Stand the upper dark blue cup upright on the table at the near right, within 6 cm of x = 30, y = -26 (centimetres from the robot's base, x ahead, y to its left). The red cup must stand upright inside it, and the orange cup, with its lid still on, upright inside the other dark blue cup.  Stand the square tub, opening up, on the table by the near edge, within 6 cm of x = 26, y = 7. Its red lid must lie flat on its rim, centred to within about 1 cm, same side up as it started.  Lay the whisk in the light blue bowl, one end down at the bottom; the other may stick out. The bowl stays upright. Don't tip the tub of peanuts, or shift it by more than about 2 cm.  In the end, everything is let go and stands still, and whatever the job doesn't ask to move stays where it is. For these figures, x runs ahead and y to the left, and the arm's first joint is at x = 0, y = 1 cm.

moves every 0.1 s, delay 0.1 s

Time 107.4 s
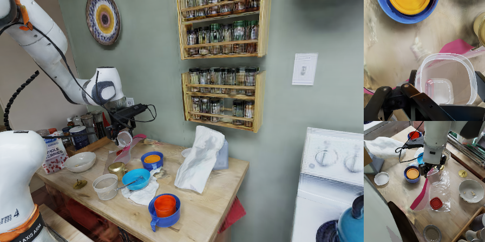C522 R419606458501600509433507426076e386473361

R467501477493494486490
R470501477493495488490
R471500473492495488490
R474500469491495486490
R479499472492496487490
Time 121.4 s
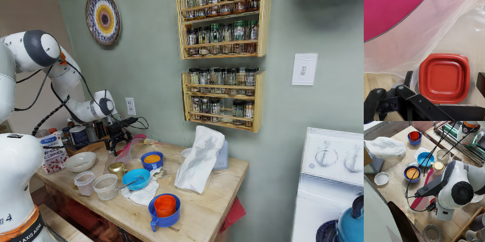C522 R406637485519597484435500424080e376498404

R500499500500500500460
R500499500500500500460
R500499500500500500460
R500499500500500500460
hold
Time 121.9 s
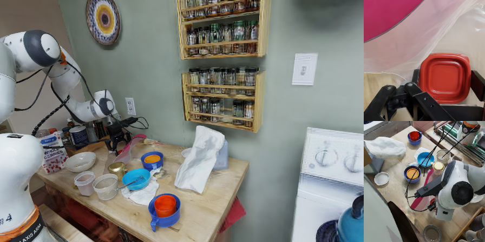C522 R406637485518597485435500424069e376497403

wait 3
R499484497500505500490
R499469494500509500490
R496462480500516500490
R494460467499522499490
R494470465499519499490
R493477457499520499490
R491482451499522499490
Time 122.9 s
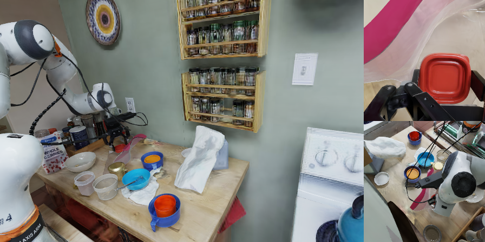C522 R404627481515597482423500436069e377491398

R492486456499520499490
R491484453499521499490
R490482450499523499490
R491484456499520499490
R490482453499521499490
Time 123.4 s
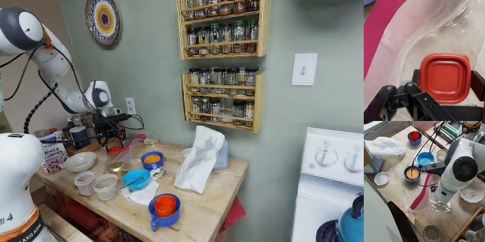C522 R402623467510597479410500456069e377485389

R489481451499523499490
R491484457499520499490
R490483454499521500490
R489482451499523500490
R490484457499520500490
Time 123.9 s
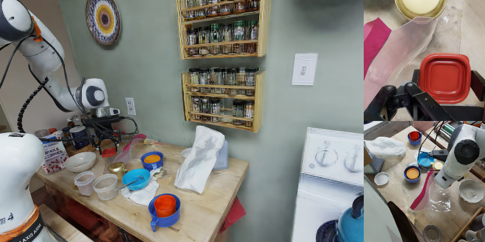C522 R399618454505597477402500478069e378479378

R489483455499521500490
R488482452499523500490
R489485458499520500490
R489484456500520500490
R489484457500520500490
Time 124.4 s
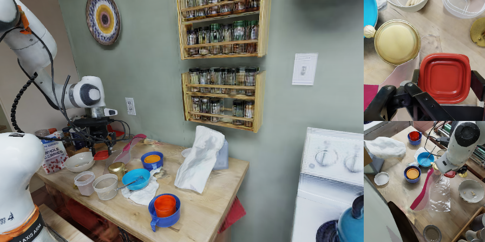C522 R396614441500597476400500502069e381474366

R490485458499520500490
R493488467499515500490
R496489470499513500490
R497491473499512499490
R498492474499511499490
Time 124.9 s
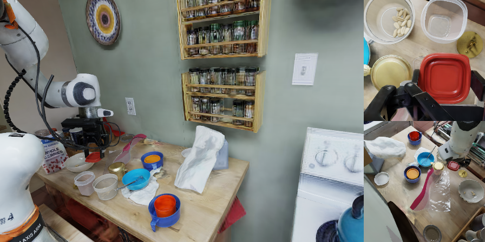C522 R393610432494597477402499520069e383472354

R498493476499510499490
R499493478499508499490
R500494480499508499490
R500494481498507498490
R500495481498507498490
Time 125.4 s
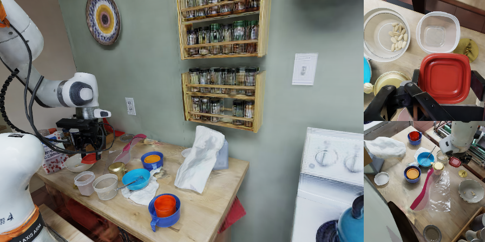C522 R392608427491597478404498529069e384471347

R501495483498506498490
R502496486498505498490
R502497488498503498490
R503498490498502498490
R503499490498502498490
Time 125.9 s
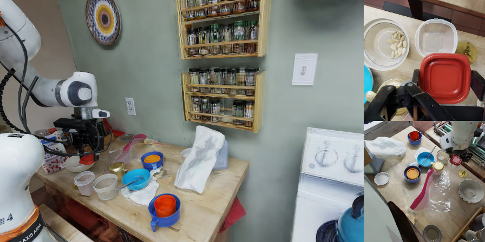C522 R391607424490597479406498534069e385471343

R503499491498502498490
R503499492
R502499495
R501499497
hold
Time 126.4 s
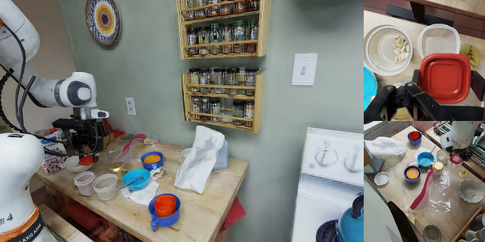C522 R392607422491597477406500535069e385471342

hold
hold
hold
hold
hold
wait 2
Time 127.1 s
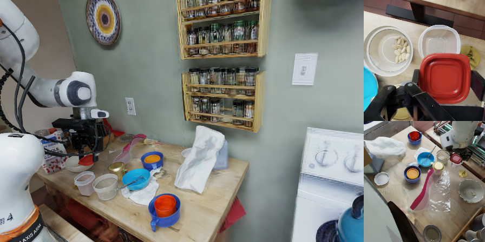C522 R392607422491597477406500535069e385471341

hold
hold
R497508490500499500490
R494514481
R492517477500498500490
R492517478
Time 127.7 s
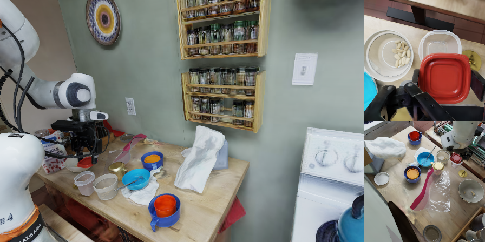C522 R391609419491597476406500535069e385471341

R492515482502498500490
R493512486503498500490
R494510490503498500490
R495507493503499499490
R497506497
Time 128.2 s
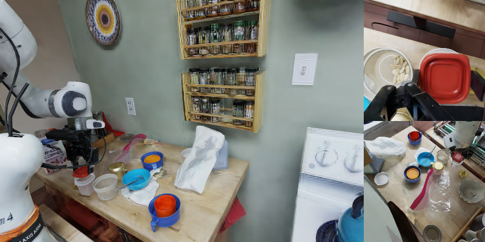C522 R389614412492596474405500533069e385471339

R498506500
R499507502
R499507502
R499507502
R500508502
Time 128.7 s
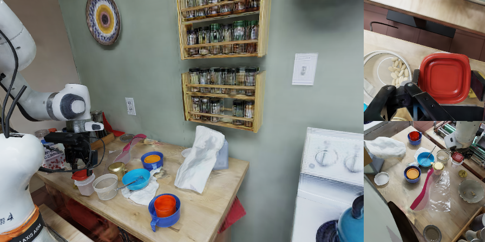C522 R388616410492597475405500532069e386471339

R500508503
R500508503
R501507503
R501507503
R501506503
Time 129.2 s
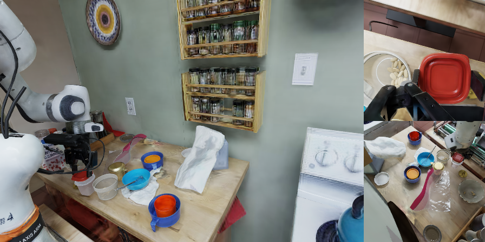C522 R388617410492597476405500532069e385471340

R501505503
R500504502
R500503502
R500502501
hold
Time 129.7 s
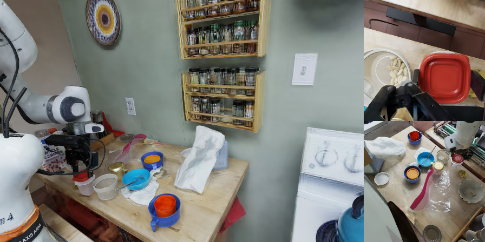C522 R388618411493597477405500532069e385471341

hold
R500501500499500500518
R500501500499500500518
R500501500499500500518
R500500500500500501513
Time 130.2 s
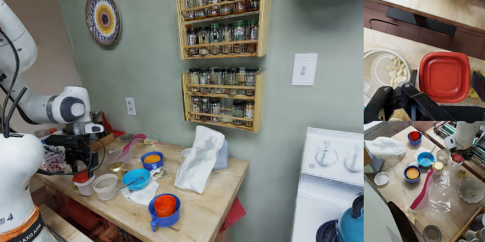C522 R388618411493597476405501532084e385471341

hold
R500498502
R500497502
R500497502
R500497501
R500498501
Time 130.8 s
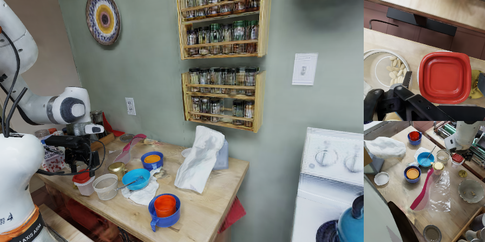C522 R388618411493597477405501533088e385471342

hold
hold
R499484499
R500470499
R500452503
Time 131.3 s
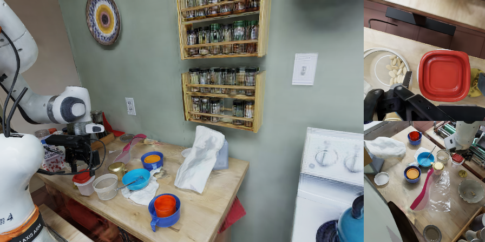C522 R388617412492597477405500532088e385471340

R501440506
R502435514
R504436519
R504446521
R504456521
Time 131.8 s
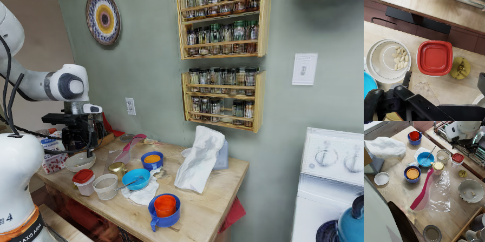C522 R388597417491597478405498531088e386473328

R502474513498501498500
R500487506497501498500
R499497501497501498500
R498501499497501498500
R499502499497502498500
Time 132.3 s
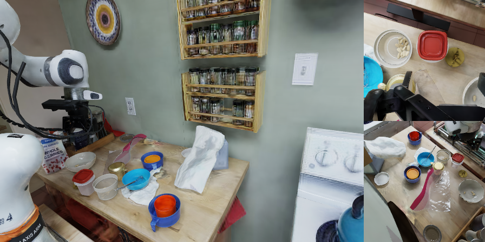C522 R390587421491597479405498531088e386473326

R499502499497502499500
R499502500497502499500
R499501501498502499500
hold
hold
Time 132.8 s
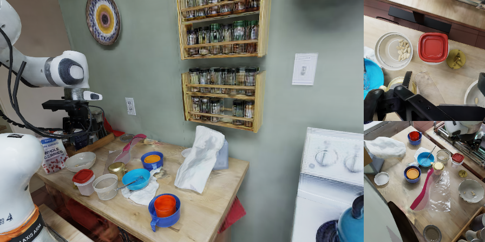C522 R389588421492597477405500532088e386473327

hold
hold
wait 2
R500513494501500501500
R499527488503499502500
R499535486504499502500
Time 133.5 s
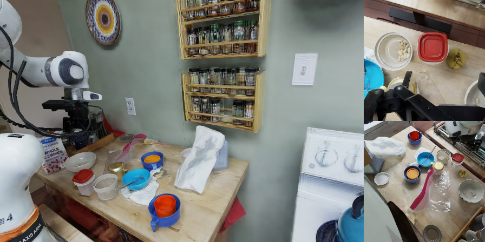C522 R389589421492597476405500532088e386473328

R499544483505499503500
R500547481506499504500
R502547482506499504500
R503540484506498504500
R503534486505498503500
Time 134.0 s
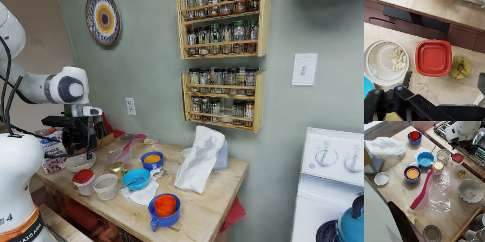C522 R387603415490597480406497534088e386473329

R502528489505497502500
R502525491504497502500
R503522492504497502500
R503519493504497502500
R503517494503497502500
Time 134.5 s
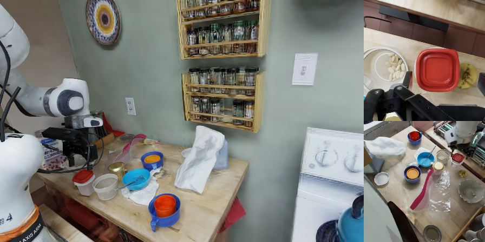C522 R387611412488598482406495534088e386472331

R503515494503497502500
R503513496503497502500
R503512497503498502500
R503511498503498502500
R502511498503498502500
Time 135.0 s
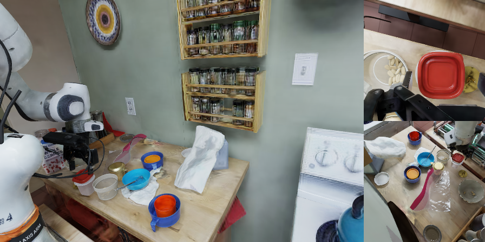C522 R387615411488598482406495534088e386472333

R502510498503497502500
R502509498503497502500
R501507498503497502500
R501506498503497502500
R501505498503497502500
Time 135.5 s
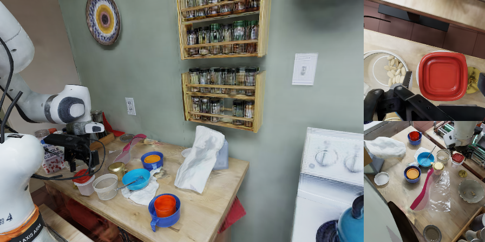C522 R388616411488598482406495534088e386472335

R501505498503497502500
R501504498502498501500
R500502498
hold
hold
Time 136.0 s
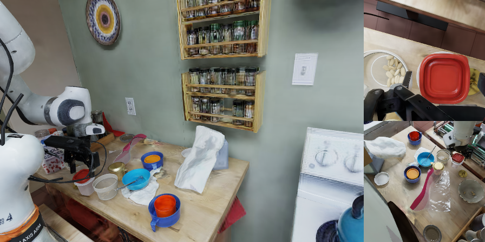C522 R388617410487598484405493532088e386472335

hold
hold
R501500501
R501501501
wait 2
R500501500500500500460
R500501500500500500460
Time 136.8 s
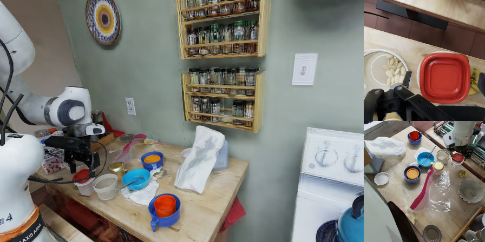C522 R388618411487598484405493531086e386472335

R500501500500500500460
R500501500500500500460
R500501500500500500460
R500501500500500500460
R500501500500500500460
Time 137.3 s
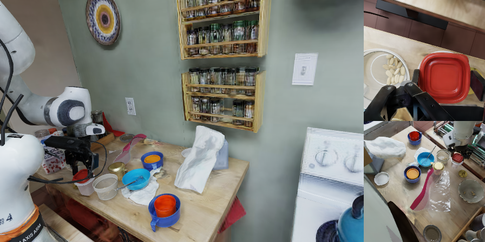C522 R388618411487598485405493531069e386472335

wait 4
R500498499
R500496499
R501493499498499499490
R501491498496498499490
R501490499493495498490
R500490500490493496490
R500492503490492495490
R500494505489492495490
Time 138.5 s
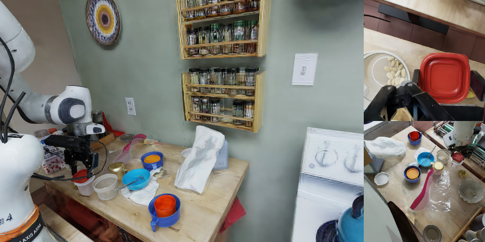C522 R388617410488597480404494529069e386472336

R502496505491494495490
R503496505494496496490
R503495504496497497490
R502494502497498497490
R501493502497498497490
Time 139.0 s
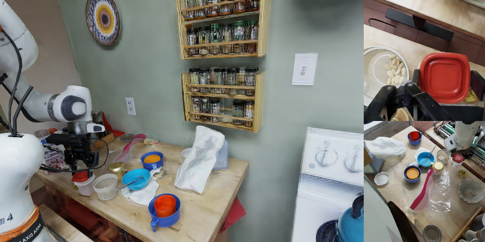C522 R388617411491596474403497525069e385471342

R501493502497498497490
R502493502498498497490
R502496502
R502498501
hold
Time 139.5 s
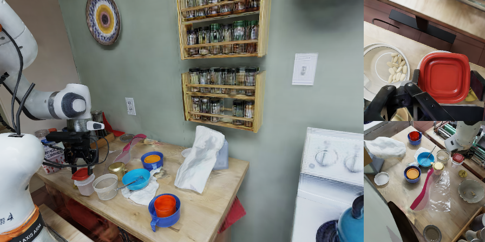C522 R388615411493596472403499522069e385471342

hold
hold
hold
hold
R499501501
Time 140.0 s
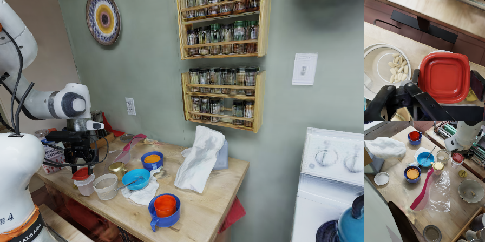C522 R388615411494596472403501523069e385471342

R498502502
R498503502
R499504502
R499504502
R499505503
R499505504
